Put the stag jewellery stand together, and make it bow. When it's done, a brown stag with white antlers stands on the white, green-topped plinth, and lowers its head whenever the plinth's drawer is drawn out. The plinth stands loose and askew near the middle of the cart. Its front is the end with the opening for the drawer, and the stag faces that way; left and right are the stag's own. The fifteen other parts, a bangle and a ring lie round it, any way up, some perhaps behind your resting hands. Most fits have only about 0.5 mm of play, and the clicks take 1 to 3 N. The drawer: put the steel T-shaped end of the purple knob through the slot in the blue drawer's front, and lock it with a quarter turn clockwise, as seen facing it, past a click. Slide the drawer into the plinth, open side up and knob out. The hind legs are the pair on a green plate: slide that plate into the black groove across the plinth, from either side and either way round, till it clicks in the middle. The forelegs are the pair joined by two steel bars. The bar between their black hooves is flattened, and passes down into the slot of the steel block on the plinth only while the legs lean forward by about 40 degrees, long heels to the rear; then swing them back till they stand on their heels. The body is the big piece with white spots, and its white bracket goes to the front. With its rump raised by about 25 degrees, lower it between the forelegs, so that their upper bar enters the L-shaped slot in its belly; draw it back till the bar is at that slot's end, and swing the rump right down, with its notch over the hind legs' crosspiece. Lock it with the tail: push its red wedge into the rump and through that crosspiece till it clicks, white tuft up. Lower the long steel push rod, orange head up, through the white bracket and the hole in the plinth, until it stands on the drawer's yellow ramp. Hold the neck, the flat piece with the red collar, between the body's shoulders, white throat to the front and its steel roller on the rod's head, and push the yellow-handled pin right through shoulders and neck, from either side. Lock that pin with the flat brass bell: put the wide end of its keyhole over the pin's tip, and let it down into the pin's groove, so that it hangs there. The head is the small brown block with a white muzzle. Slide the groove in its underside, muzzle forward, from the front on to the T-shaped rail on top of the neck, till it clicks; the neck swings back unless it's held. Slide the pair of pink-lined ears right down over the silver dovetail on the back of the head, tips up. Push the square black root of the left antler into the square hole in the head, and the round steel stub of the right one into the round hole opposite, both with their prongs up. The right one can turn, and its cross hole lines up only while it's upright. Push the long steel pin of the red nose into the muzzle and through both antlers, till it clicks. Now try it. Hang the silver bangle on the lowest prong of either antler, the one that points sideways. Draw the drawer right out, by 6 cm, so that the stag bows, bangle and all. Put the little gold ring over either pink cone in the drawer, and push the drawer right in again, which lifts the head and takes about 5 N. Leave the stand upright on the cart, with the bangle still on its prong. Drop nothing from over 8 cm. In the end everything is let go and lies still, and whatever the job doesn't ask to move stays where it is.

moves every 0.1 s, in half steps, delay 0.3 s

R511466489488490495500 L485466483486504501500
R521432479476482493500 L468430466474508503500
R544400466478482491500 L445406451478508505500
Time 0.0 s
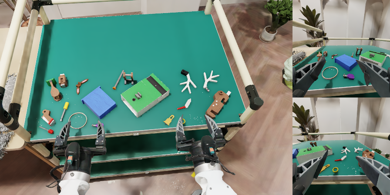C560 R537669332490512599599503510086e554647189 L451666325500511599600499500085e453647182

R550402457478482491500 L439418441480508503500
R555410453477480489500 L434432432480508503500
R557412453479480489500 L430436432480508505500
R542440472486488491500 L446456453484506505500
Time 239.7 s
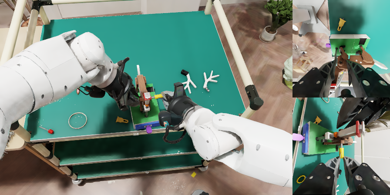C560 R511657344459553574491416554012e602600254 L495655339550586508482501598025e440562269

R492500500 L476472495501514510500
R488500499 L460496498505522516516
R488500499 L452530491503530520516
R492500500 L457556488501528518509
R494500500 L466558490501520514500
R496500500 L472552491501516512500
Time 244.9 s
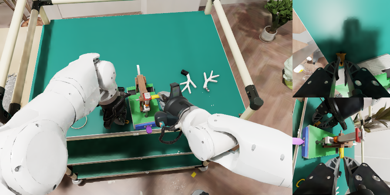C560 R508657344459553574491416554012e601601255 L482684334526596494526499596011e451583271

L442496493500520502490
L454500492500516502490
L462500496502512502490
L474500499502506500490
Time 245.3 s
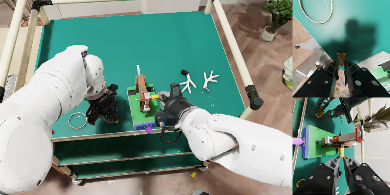C560 R508657344459553574491416554012e601601255 L472679332524596489545499589011e447579271

L480502501500508500490
L482506499500512500490
L482510499502510500490
L484508499502508500490
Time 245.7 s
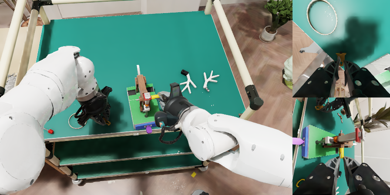C560 R508657344459553574491416554012e601601255 L466679331523596487553499585011e445579271

L482508499500508502490
L484508499500510502490
L486506501500508502490
L494502502
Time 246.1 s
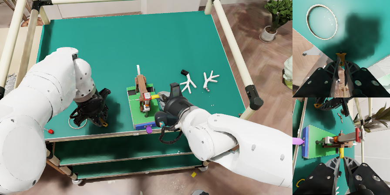C560 R508657344459553574491416554012e601601255 L464681330522596486559498581011e445581271

hold
hold
hold
hold
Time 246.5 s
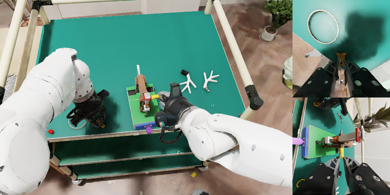C560 R508657344459553574491416554012e601601255 L462682330521597484562499578011e445584271

hold
L498504502
L498510502502500498490
L498514500
L496514498
L496512498
L498506498
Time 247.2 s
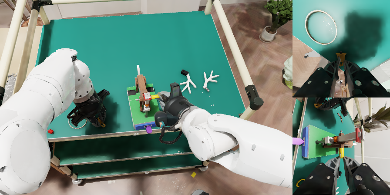C560 R508657344459553574491416554012e601601255 L462683330521597485563498578011e445584271

hold
hold
hold
L500502500500500500514
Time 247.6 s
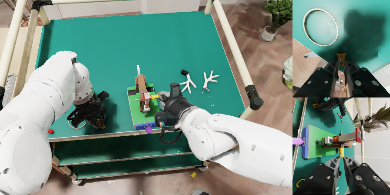C560 R508657344459553574491416554012e601601255 L461685330521597485562498578011e445586271

L500502500500500500513
L500500500500500500510
hold
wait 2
L498484502506500506500
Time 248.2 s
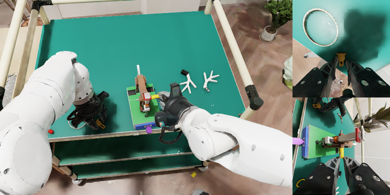C560 R508657344459553574491416554012e601601255 L461685330521597485562498578023e445585271

L496468504511500515500
L500464498517500523511
L509472490520500529511
L519478479520502531506
L521478479520502531500
L515488485511502519500
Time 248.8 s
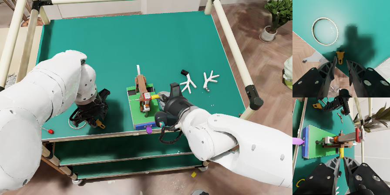C560 R508657344459553574491416554012e601601255 L461681331509599496561498579030e447571271

L513490487509502517508
L511492489515498519508
L519490487513500517500
L513494489505502510500
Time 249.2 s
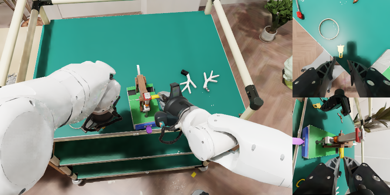C560 R508657344459553574491416554012e601601255 L464678328491599508562499579035e456558269

L512496493507502512500
L512496493513500517500
L517498489513500517500e518498495
L513498491509500513500e500502500
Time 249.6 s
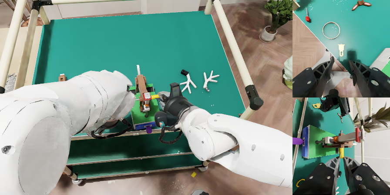C560 R508657344459553574491416554012e601601255 L466676326480597516562500579041e462555267

L510504493511500517500
L504508494519498525500
L509510490511500517500
L505508490e500508502
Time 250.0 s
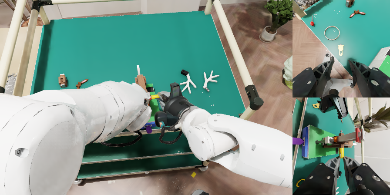C560 R508657344459553574491416554012e601601255 L468675326468591525561500579041e466554266

Le488502503
L500504496
L500502496
L500502498
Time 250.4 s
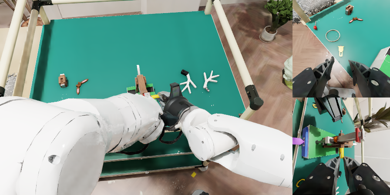C560 R508657344459553574491416554012e601601255 L468676325460586531561500579041e471557266

hold
hold
hold
hold
L487512509500502500484
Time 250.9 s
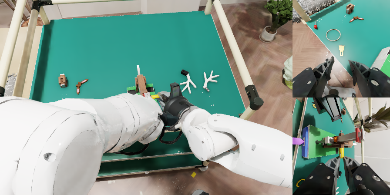C560 R508657344459553574491416554012e601601255 L468676325460586531561500579041e470557266

L479522517500502500484
L475522515500500500491
L481518513e471524512
L483518513e469524512
L490518507
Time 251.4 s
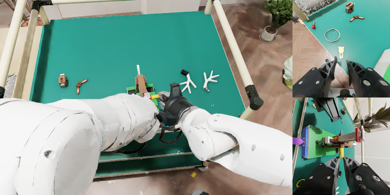C560 R508657344459553574491416554012e601601255 L466679326460587531561500579026e468559267

L492514506
L494508504
L494508504
L494510506
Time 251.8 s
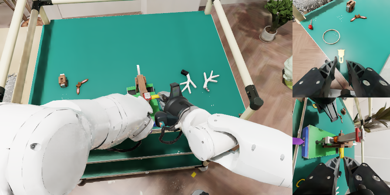C560 R508657344459553574491416554012e601601255 L463682329461587531561500579026e464563269

L492512506e482516505
L492512506e480516507
L498508500500498498474
L500502500500500500474
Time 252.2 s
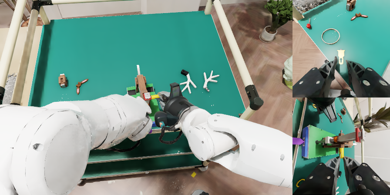C560 R508657344459553574491416554012e601601255 L462684330460586531562500579026e464565269

L500500500500500500487
L500500500500500500489
L500500500500500500489
L500500500500500500489
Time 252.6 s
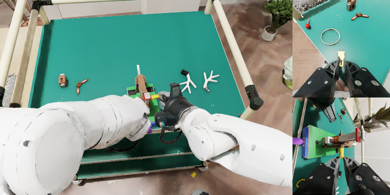C560 R508657344459553574491416554012e601601255 L462685330460586531561500579011e461566270

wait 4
L500482500498498494490
L502466500497496488490
L502460506497490478490
L506470504494486470490
L506472504492484466490
L510470507494484466490
L512468509494484466490
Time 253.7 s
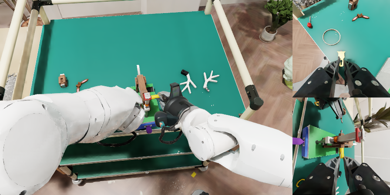C560 R508657344459553574491416554012e601601255 L462680330470592526557496582011e455561269

L516470507494484466490
L515468511494484466490
L517468511492484466490
L517468513494484466490
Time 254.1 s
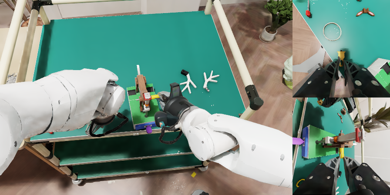C560 R508657344459553574491416554012e601601255 L465675330491598518546488588011e444558268

L519470513494484466490
L520472509492484466490
L521472511492484466490
L521474511492484466490
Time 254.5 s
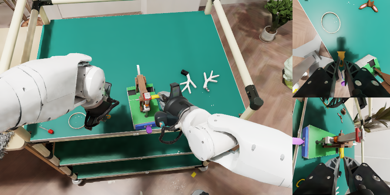C560 R508657344459553574491416554012e601601255 L469669332514598513532483593011e434558266

L523474511494484466490
L523476511494484466490
L524478509492486466490
L524480509492486466490
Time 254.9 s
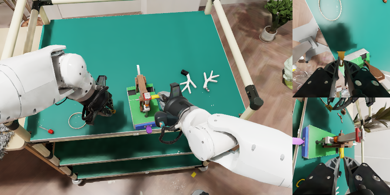C560 R508657344459553574491416554012e601601255 L474663333537592510517483597011e427562265

L523482511492484466490
L524484509492484466490
L522486509492486468490
L512492505495490480490
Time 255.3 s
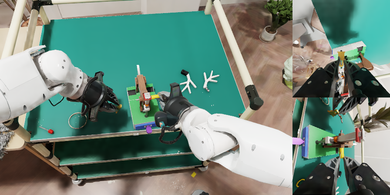C560 R508657344459553574491416554012e601601255 L480659335558581510503486599011e422567264

L510496505497492482490
L516492505495490478490
L514496505493490480490
L508496502497494488490
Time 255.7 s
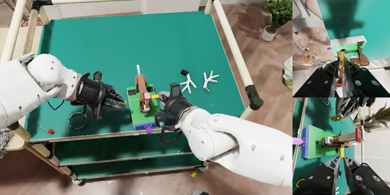C560 R508657344459553574491416554012e601601255 L484656337572569512492491599011e419573263

L508498502497494486490
L512496505497492480490
L512500503495490478490
L506500502497494486490
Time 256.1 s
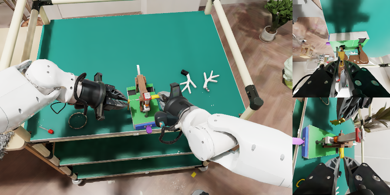C560 R508657344459553574491416554012e601601255 L486655337579560514485496599011e418577263

hold
hold
hold
hold
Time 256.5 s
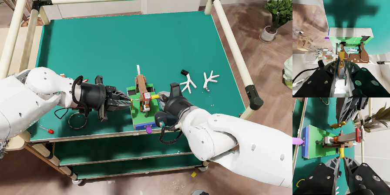C560 R508657344459553574491416554012e601601255 L488655338584551517480500598011e417581262

L504498502
L508500502
L512500503500502502490
L514500503
L508498502
L504498502
